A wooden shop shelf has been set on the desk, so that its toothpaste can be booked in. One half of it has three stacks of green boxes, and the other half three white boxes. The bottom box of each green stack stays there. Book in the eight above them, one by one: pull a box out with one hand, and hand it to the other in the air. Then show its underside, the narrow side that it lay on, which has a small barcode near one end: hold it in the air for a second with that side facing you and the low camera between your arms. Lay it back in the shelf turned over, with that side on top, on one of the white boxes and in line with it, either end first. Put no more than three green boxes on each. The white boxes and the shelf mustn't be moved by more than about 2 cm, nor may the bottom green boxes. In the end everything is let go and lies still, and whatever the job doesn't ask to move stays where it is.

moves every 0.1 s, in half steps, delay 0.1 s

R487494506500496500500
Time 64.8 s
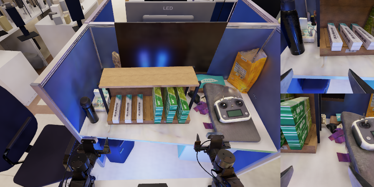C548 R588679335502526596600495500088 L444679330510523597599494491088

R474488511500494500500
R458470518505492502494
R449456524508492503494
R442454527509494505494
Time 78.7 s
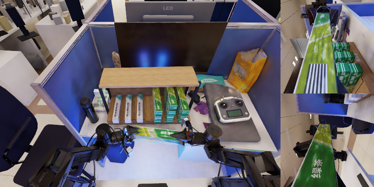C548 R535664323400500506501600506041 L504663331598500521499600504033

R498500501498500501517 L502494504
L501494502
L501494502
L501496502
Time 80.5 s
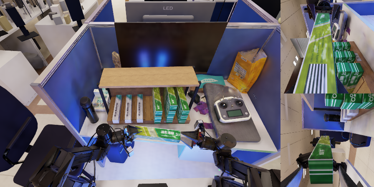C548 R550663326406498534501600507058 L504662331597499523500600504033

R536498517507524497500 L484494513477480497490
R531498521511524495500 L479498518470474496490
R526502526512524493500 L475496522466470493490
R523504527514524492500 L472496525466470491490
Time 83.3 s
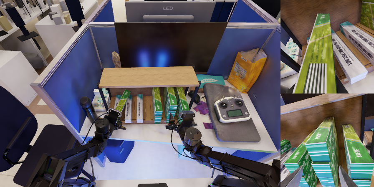C548 R547659356484510598597517515058 L463677366517533593594523475033

R496498506501516482500 L490504511495478478490
R498496505502512484500 L491500508498480481490
R500496504501512487500 L491502508498482481490
R498496505501512487500 L491504508498480481490
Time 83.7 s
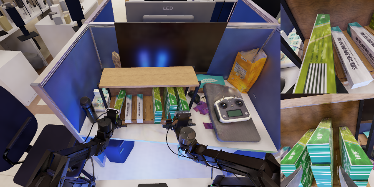C548 R546659357492511599599508507058 L461680367509535593598511486033

R498498505502510488500 L491500508499482483490
R502500504500510489500 L488498507501484487490
R499494503500508491500 L491500508501484487490
R501496502499506494500 L493500505500488491490
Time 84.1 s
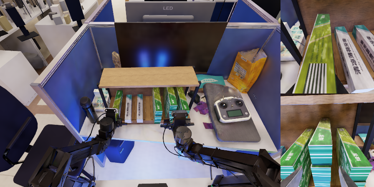C548 R545658358498510599600502502058 L460681368503536593600501496033

L495494504502494495490
L494494502
L496496502
L496496502
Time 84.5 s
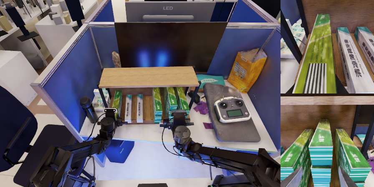C548 R545658358499511599600500501058 L460681368502536593600499498033

L496494502
L499496503
L499496503
L498496501
L498496501
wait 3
R498500516 L501498506
R498500531 L501500513
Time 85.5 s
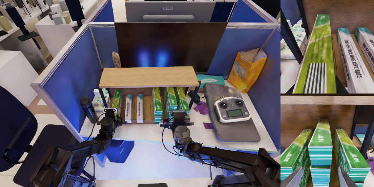C548 R545658359499511599600499501058 L460680369502536593600499499033

R497500549503498501500 L502504514502500499490
R494498557 L503510512
R493496555 L503510507
R495494548 L502508506502502499490
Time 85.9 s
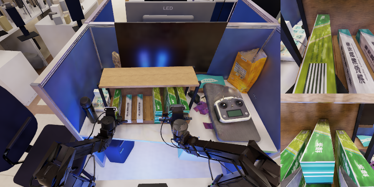C548 R545659369500511599600499500058 L460681371501535594600499499033

R495496535501496502493 L503508503
R496496526501496502493 L504510500
R497498514501498502469 L504514498500502500521
R499500507500498500472 L503512497498502501521
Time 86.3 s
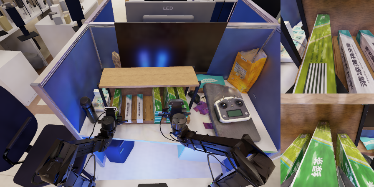C548 R545659374499511599600500501040 L460682372501533594600499499036

R499500503500498500485 L503508497497502499517
R499498503500498500490 L501518493494502501500
R498492501500498500490 L502514484492502501500
R497486499501498502490 L503508477492502501500
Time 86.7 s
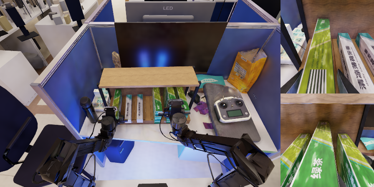C548 R545659374499511599600499501036 L460680372501531595600498499053

R498478496 L501494467492502501500
R499474494 L499490463492500501500
R498476496 L499498472492500501500
R498476496 L500506476490500502500
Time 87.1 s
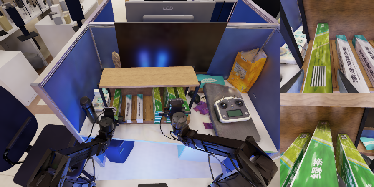C548 R545658373498513599600498502035 L460675367502530595600497499053

R499476498506500504490 L500504476490500502500
R499476498506500504490 L499500478493500503500
R499476498506500504490 L498504481493500503500
R500476500507500506490 L499508483493500503500
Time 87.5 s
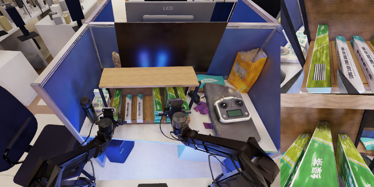C548 R545657373498514599600497502035 L460672365502530595600498499053

R500476500507500506490 L500508485492500501500
R500478500507502506490 L499508487492500501500
R500478500505502507490 L499506487492500501500
R501478502505502507490 L500506489492500501500
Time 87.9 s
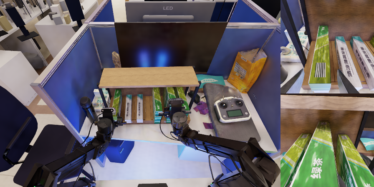C548 R544657373498514599600497502035 L460670363502531595600498499053

R503480501506500504490 L500510491493502503500
R503486501506500504490 L501514493493502503500
R500490500 L500516496494500502500
L500516496494500502500
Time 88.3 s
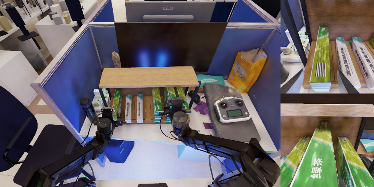C548 R544654373498511599600499502035 L460669362502531595600498499053

L500516496494500501500
L500516496494502501500
L500514496494502502500
L501510497
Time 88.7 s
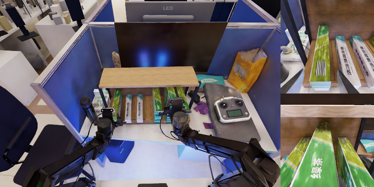C548 R544654373498511599600499502035 L460670362502532595600498499053

L502506499
L500504500
hold
hold
